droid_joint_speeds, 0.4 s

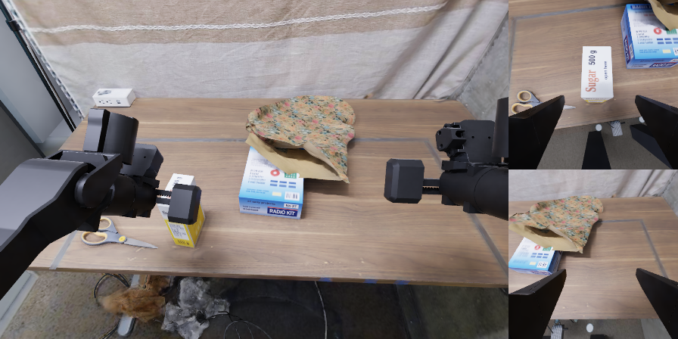R joints 0 71 73 -43 0 1, 359 -252 270, 76 0 -65, -2 -100 -2, 86. L joints -5 79 73 -50 2 2, 351 211 201, 55 -8 -83, -14 -99 0, 86. Camera 47 18 614, 69 4 -73, 3 -100 -2

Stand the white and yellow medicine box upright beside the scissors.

[0.00, 0.00, 0.00, 0.00, 0.00, 0.00, 0.00, 0.00, 0.29, -0.16, 0.45, 0.00, 0.01, 0.11]
